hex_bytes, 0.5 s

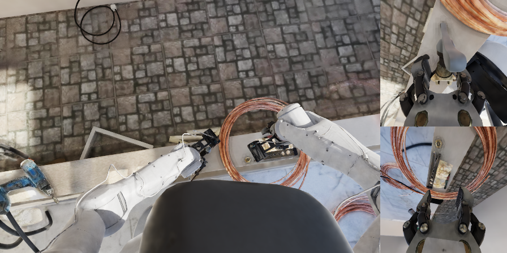R 309 1023 208, 0 100 0, -48 0 88, 64. L 38 1163 163, 24 95 19, 63 0 -78, 59. Camera 1194, 0 97 24, 100 0 0

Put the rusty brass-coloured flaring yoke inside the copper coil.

8067FA7FE80680380B7638067F57F58008008007F2
